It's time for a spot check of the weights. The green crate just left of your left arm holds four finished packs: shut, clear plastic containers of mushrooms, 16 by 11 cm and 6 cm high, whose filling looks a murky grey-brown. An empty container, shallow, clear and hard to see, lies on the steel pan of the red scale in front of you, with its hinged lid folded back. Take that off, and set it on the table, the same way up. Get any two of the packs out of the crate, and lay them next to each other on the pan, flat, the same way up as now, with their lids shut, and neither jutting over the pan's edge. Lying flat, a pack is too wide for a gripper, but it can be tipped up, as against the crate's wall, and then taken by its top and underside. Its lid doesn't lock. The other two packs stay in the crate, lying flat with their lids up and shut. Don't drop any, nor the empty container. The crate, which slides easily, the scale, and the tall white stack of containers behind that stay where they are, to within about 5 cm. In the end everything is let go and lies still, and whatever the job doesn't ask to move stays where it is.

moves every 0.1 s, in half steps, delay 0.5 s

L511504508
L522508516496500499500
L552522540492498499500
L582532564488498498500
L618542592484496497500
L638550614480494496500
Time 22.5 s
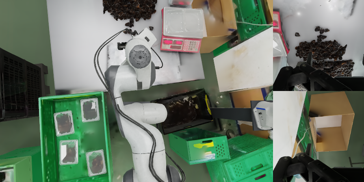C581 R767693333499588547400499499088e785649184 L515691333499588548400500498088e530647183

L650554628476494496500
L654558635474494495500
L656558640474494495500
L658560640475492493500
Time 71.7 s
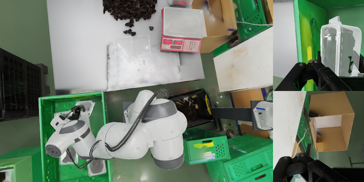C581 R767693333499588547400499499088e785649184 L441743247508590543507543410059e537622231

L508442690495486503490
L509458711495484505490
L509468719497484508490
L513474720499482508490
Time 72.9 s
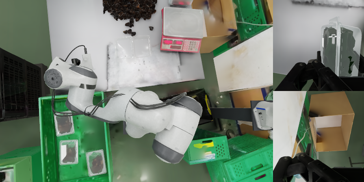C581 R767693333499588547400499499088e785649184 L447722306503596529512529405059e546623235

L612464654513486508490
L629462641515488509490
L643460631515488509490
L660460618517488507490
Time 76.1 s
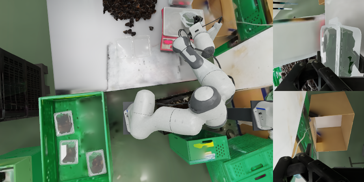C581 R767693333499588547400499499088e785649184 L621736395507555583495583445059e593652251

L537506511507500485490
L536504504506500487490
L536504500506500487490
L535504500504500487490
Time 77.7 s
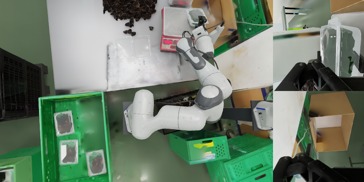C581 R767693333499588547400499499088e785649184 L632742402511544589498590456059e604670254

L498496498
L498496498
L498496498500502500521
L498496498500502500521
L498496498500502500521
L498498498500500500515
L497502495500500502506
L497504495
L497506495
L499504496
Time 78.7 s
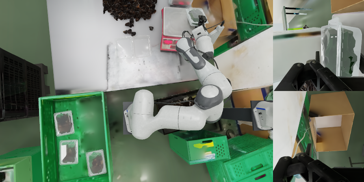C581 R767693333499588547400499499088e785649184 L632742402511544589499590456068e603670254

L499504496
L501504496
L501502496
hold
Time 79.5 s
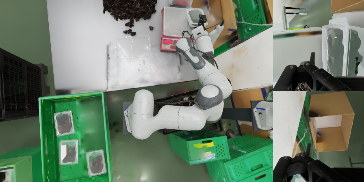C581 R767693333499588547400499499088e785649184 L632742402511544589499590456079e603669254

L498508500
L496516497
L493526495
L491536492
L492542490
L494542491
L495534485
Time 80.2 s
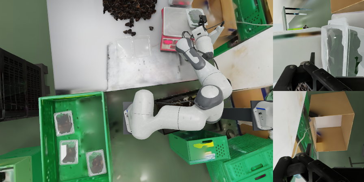C581 R767693333499588547400499499088e785649184 L632742402511544589498590456079e603670254

L496526479503498494500
L497516469503496492500
L499510459503496492500
L499496447501496492500
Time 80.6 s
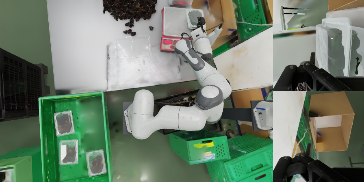C581 R767693333499588547400499499088e785649184 L631746400511545589496589455079e604671253

L496484440503496492500
L490458431501496494500
L486442420501496494500
L441442434487490496500
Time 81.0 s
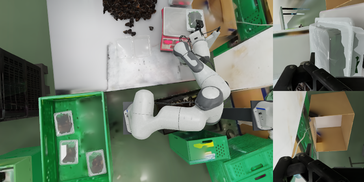C581 R767693333499588547400499499088e785649184 L630750396511545589495589455079e605672250

L395454451472484497500
L346468474456478498500
L321478488445478500500
L313484491439478499500
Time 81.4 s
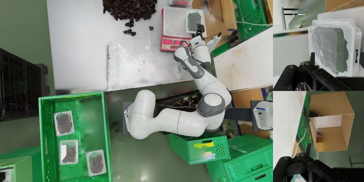C581 R767693333499588547400499499088e785649184 L631746387511543590495590457079e604669243

L318488486437480499500
L327494477438484497500
L337498471442486496500
L339500467448490495494
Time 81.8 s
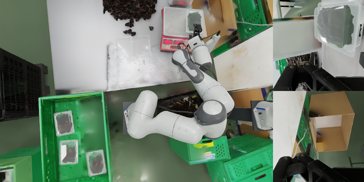C581 R767693333499588547400499499088e785649184 L616738384503550586499587450079e597658238

L340500465454490496494
L338500461462494497489
L337498457468494496494
L334498450474498497487
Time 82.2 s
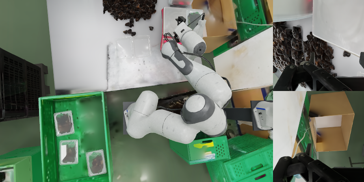C581 R767693333499588547400499499088e785649184 L585733385491571570505570429079e579638243

L333496446480498498492
L332494439484500497484
L333492435488502498491
L332490431492502499482
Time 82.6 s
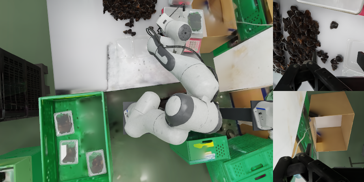C581 R767693333499588547400499499088e785649184 L554733380487586550512551415067e562628245

L332488431494504497491
L330486431494504497482
L330484431494504497491
L334482430494502497483
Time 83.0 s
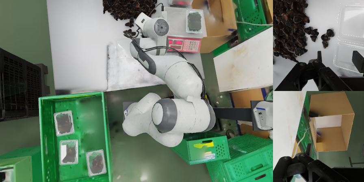C581 R767693333499588547400499499088e785649184 L529733373487590541512542410053e553624244

L338482428494502497491
L343484423496502497485
L344484419496502497493
L352484410498502498489
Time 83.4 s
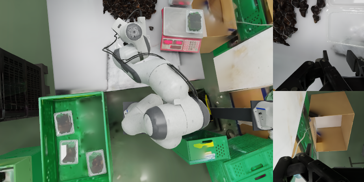C581 R767693333499588547400499499088e785649184 L501735361489592537511538408034e546623242

L355482405498502498494
L362482396500502498491
L368482389500502498495
L378482378500502498494
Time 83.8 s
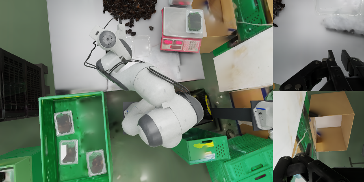C581 R767693333499588547400499499088e785649184 L475735348490594533511534407017e541622242

L383482371
L393484359
L399484350504500501500
L407486339
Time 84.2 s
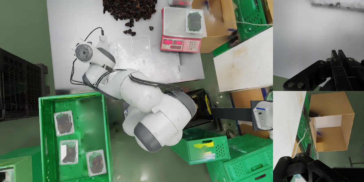C581 R767693333499588547400499499088e785649184 L454736332491594531510532406006e536621241

L412486332504500501500
L417486327506502501498e485502471
L418486323e476502475
L422492323
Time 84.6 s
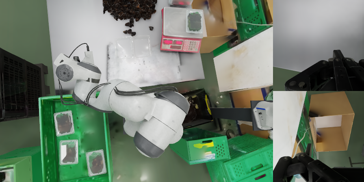C581 R767693333499588547400499499088e785649184 L437737310491595532510532406002e533621239

L425498328
L430510335500500500498
L434520338
L440534345500500502498
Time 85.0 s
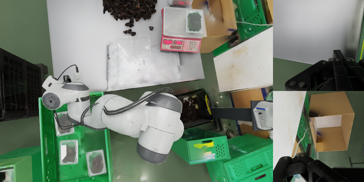C581 R767693333499588547400499499088e785649184 L425739284491594534511535407002e531621236

L443542354
L450556361498500502498
L453566366497498504498
L458574371495498503498
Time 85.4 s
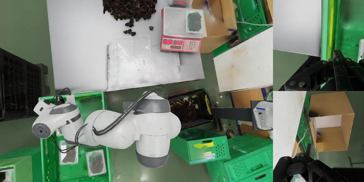C581 R767693333499588547400499499088e785649184 L416741257490593534510535407002e525622234

L460582371495498503498
L460586371493498505498
L460588371493498505498
L460578383495500505498
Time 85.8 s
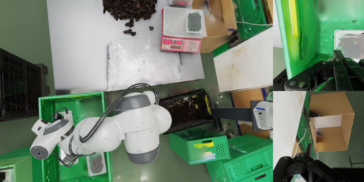C581 R767693333499588547400499499088e785649184 L411750234489594533510534407002e514623237

L460568397495500505498
L460548430
L461530454
L465508480503500505498
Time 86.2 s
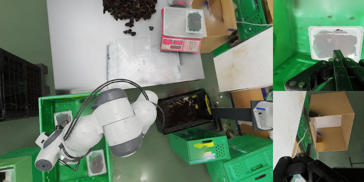C581 R767693333499588547400499499088e785649184 L410764216488595530511532406002e498627241

L469494494505498505498
L471484503507498507498
L473482505507498507498
L475480506507498507498
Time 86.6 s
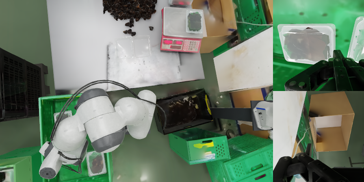C581 R767693333499588547400499499088e785649184 L409776200487596525511527404002e484635242

L477482506507498505498
L481482505507498505498
L487486504506500503498
L495490503
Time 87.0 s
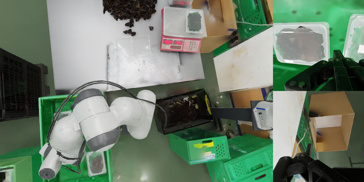C581 R767693333499588547400499499088e785649184 L407779198488596524510526404002e480637242

L499494504
L501496504
L503498505
L504498503
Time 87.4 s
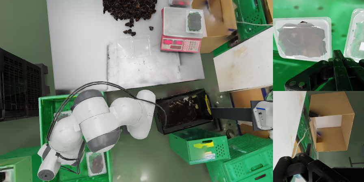C581 R767693333499588547400499499088e785649184 L405777198486595526511528404002e480637241

L504500501
L504500501
L506502501
L506502501
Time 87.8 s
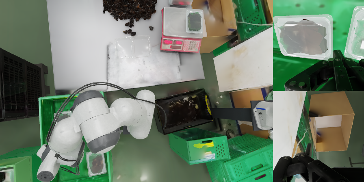C581 R767693333499588547400499499088e785649184 L404776198485595527510529405002e480637241

L506502501
hold
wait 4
L496514499496500499498
L494528499494500501498
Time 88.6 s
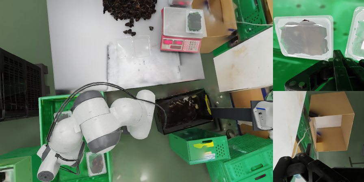C581 R767693333499588547400499499088e785649184 L404776199485595528510529405002e481637241

L488556500488498500498
L482582499482498499498
L482596497482498497498
L485600493484498497498
L486594489488498498498
L482584485492498501498
L481566493498498502498
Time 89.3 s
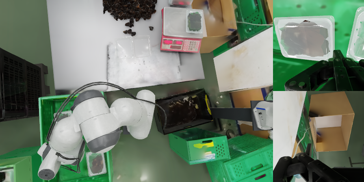C581 R767693333499588547400499499088e785649184 L404779200485595526510528404002e480638241

L479550502500500502498
L479536517506500503498
L480528533510500502498
L481526547518502503498
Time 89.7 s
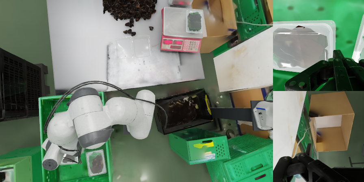C581 R767693333499588547400499499088e785649184 L404791202486597521511523403002e473643243

L482524556526502505498
L483522558533504506498
L485520558536504504498
L486520556538504505498
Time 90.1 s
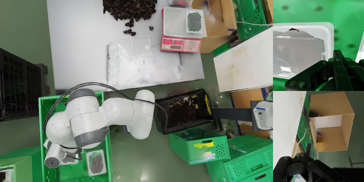C581 R767693333499588547400499499088e785649184 L403796203486596522510524403002e470647242

L484520556538504505498
L482522556537504507498
L483524558535504506498
L483524552530502503498
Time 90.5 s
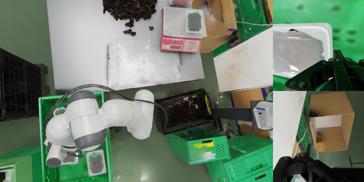C581 R767693333499588547400499499088e785649184 L403797211484593534508535407001e470647240

L484524546526502503498
L483524538518500501498
L484522532512500500498
L486510530510500500498
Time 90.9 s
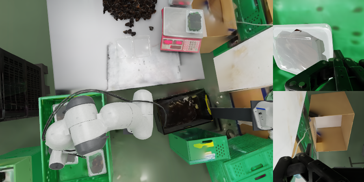C581 R767693333499588547400499499088e785649184 L402796219482584551505552415001e469648236

L489498528508500499498
L491484529508500499498
L495470530508500499498
L496458532507500495498
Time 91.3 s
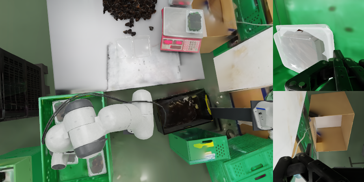C581 R767693333499588547400499499088e785649184 L401797224481578559503561421001e467650233

L500450533507500493498
L507450530506498487498
L512452524505498485498
L515454521505498483514
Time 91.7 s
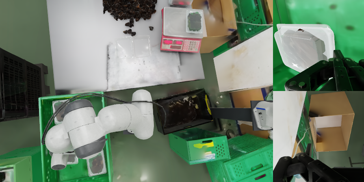C581 R767693333499588547400499499088e785649184 L400796224480578560502561421001e468650233

L515456517505498483500
L515458517506498481512
L515460519506500481500
L513466527507500481514
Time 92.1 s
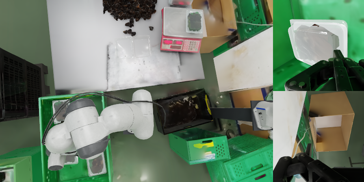C581 R767693333499588547400499499088e785649184 L398789228481576563501564423001e471647233

L511470530509502483514
L507480538513502486524
L505486540512500488514
L502494537512500490514
